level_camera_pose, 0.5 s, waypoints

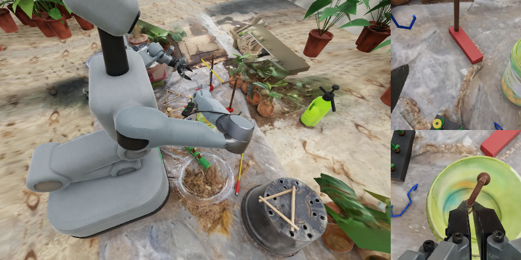R 69 869 829, 11 84 54, 97 3 -25, 6. L -24 773 1067, 79 61 -5, -6 -1 -100, 101. Camera 1149, 0 80 60, 100 0 0
R517717457511584554597503475006 L494693517579561495494499400101

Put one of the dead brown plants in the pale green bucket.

R519720460519577561595500470036
